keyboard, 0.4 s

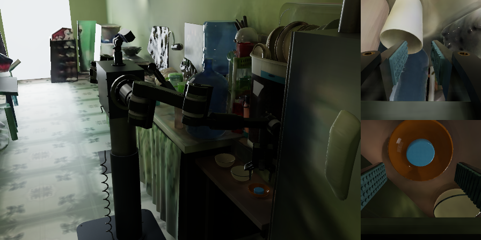R 384 825 1415, 5 98 21, -98 0 22, 82. L 9 704 2196, 59 74 -32, 39 8 92, 30. Camera 908, 0 34 94, 100 0 0

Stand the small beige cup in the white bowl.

R> z2 L> d11 f13 s3
